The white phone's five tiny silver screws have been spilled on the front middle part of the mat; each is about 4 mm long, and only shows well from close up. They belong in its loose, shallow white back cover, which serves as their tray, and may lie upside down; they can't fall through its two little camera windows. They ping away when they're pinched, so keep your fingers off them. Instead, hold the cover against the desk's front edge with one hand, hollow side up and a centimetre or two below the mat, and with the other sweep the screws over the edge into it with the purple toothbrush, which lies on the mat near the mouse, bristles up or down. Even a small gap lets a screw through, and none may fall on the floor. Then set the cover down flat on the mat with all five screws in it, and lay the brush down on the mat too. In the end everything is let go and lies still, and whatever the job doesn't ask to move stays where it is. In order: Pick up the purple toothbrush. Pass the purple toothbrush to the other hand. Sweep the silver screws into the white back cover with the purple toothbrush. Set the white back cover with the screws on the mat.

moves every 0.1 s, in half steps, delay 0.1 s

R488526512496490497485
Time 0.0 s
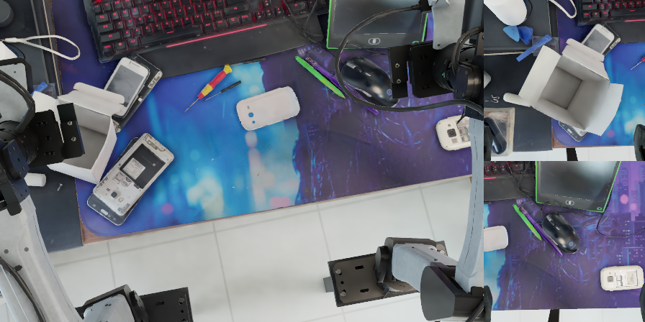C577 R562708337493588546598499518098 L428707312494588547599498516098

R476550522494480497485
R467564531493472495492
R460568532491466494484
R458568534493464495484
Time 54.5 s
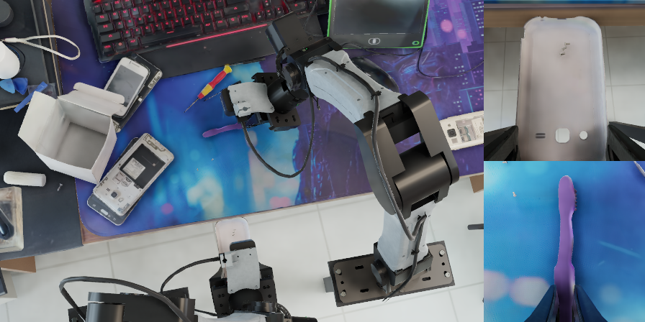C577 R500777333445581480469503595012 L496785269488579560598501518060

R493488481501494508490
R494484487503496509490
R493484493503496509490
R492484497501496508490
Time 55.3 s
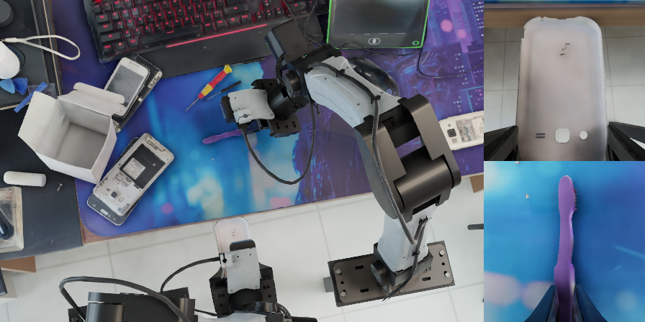C577 R499777330445581479468503595012 L496785269488579560598501518060

R496492497
R498496498
hold
hold
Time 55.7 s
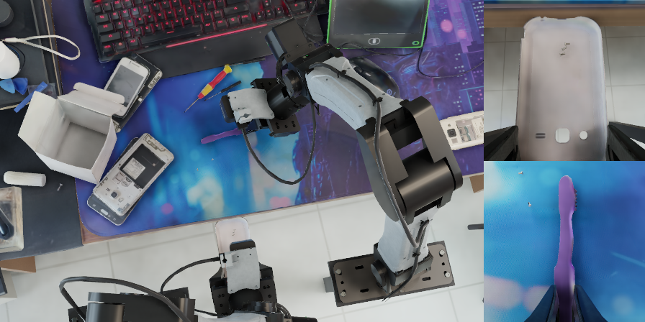C577 R499776330443579479468502595012 L496785269488579560598501518060

hold
R504524490501500496490
R507548481503500494490
R512542465
R520526455497500493490
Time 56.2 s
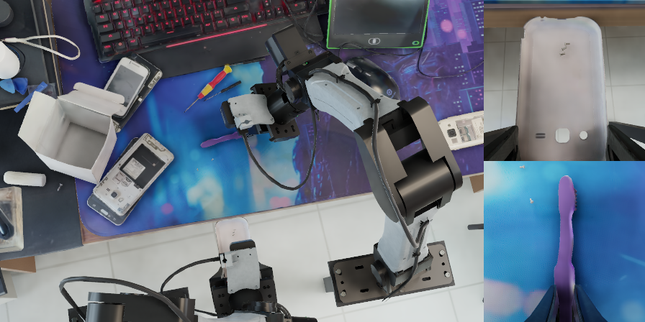C577 R498779328442579480466499594012 L496785269488579560598501518060

R524518449497502491490
R526518450497504491490
R527518448496504489490
R526518450496504489490
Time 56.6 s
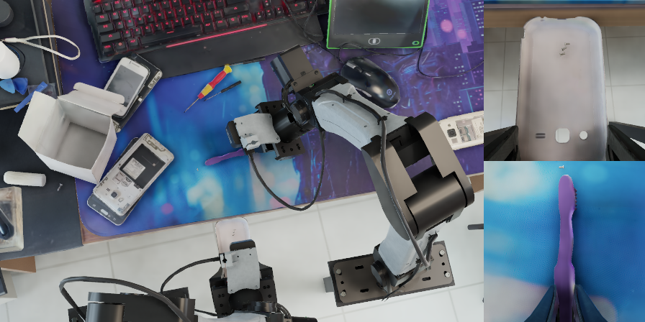C577 R501779320441578480465498594012 L496785269488579560598501518060

R524518451498504489490
R526518452498504489490
R526518452498506489490
R528518452498506489490
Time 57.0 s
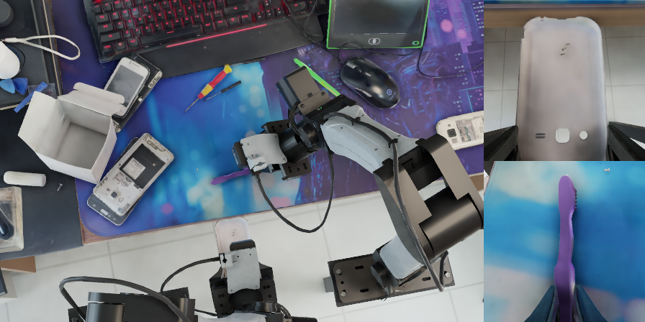C577 R503779311441578479464498593012 L496785269488579560598501518060

R528518452496506487490
R528518452496506487490
R526518454498506489490
R528518454498506489490
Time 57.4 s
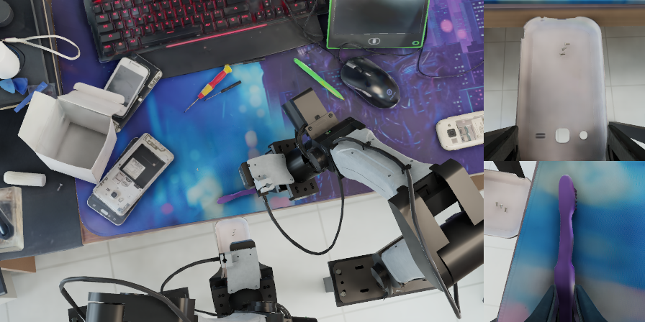C577 R506779303441578479464498593012 L496785269488579560598501518060

R528520452496506489490
R528520452496506487490
R525510461496506487490
R523502469496508487490
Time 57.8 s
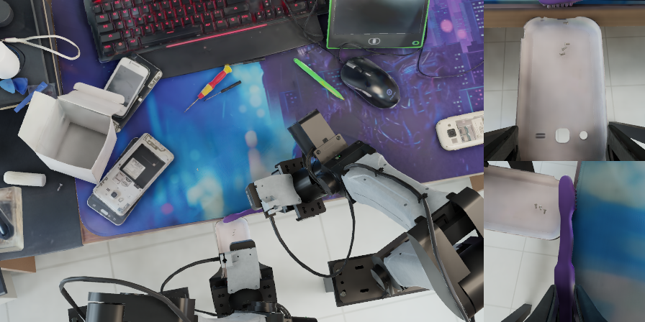C577 R509779295441578479464498593012 L496785269488579560598501518060

R516482486498508489490
R511466496497508491490
R495462532500506488490
R477456569506504487490
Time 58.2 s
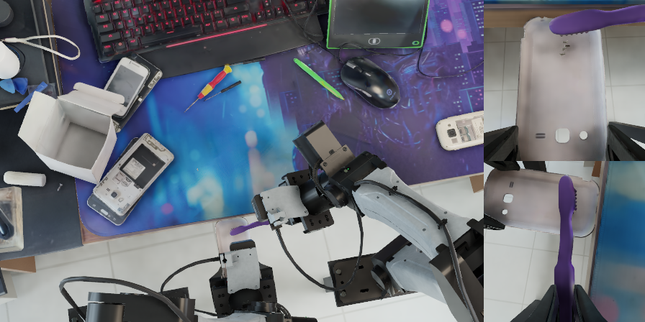C577 R512776289444580477465502594012 L496785269488579560598501518060

R471464578510504489490
R473486581508500489490
R470502582506496491490
R467506590506492491490
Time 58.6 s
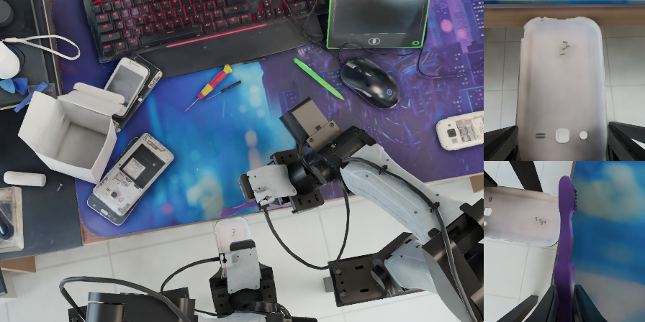C577 R506770298446581478464502593012 L496785269488579560598501518060

R467506594505492493490
R464508595507490495490
R467510594507490495490
R467512592505488495490
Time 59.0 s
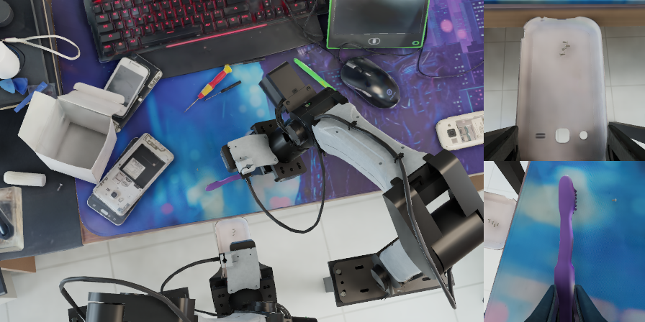C577 R500771311449582475459502591012 L496785269488579560598501518060

R465512594505488495490
R465514594505490495490
R467514592505490495490
R472516587505490495490
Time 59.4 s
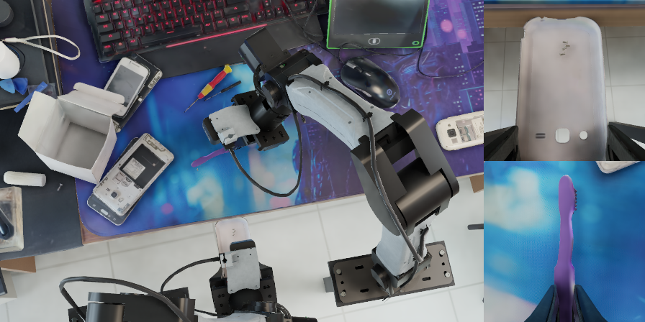C577 R493771323451583472453502588012 L496785269488579560598501518060

R475518581505492495490
R481518570505492495490
R492518551505496495490
R502522525505498495490
